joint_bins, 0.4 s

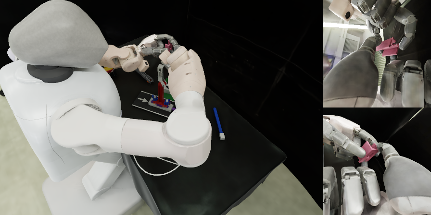R joints 112 -49 -19 105 52 -24 -27, 483 8 368, 20 97 11, -9 -9 99, 42, tips -50 -72 200, -46 -124 200, -22 -78 97, -3 -80 91, 16 -85 80. L joints 43 -41 35 108 -59 -37 10, 478 9 367, 28 -94 18, 95 31 11, 38, tips -46 74 197, -44 121 197, -25 78 97, -3 80 93, 15 86 83. Camera -18 -594 950, 36 49 -79, 80 -61 -1

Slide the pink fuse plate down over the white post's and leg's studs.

128 128 128 128 128 128 128 71 128 128 128 128 128 128 128 128 128 128 128 128 128 128 128 128 128 128 128 128 128 128 69 129 130 127 129 126 128 128 128 128 128 128 128 128 128 128
